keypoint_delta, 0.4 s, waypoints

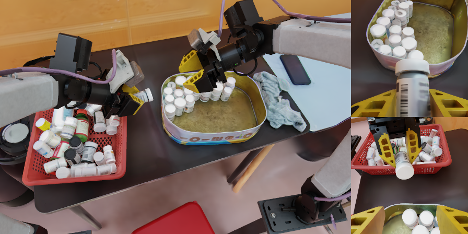R 64 464 406, -87 44 -21, -18 9 98, 51. L -55 509 364, 78 56 28, 38 -6 -92, 28. Camera 640, 7 85 52, 100 -8 0

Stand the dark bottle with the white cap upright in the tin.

R477505510508486482491479469 L511495507509471527520466501
